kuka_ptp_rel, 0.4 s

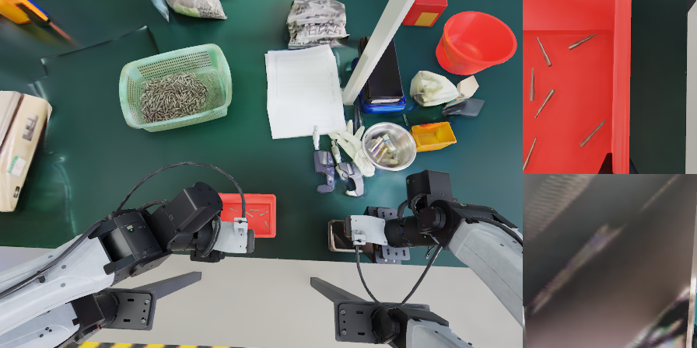R joints -6 81 36 -48 -15 -96, 183 -286 16, -3 26 -97, 100 0 -3, 73. L joints -51 84 45 -25 15 36, 170 34 64, 6 -49 -87, -100 -2 -6, 3. Camera 137 -41 609, 31 3 -95, 4 -100 -1

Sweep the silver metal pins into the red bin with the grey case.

R: PTP_REL {A1 0.00, A2 -0.07, A3 0.04, A4 -0.07, A5 -0.02, A6 0.00}
R: GRIP(61.8)
L: PTP_REL {A1 0.06, A2 0.19, A3 0.30, A4 -0.13, A5 0.02, A6 0.05}
L: GRIP(0.0)
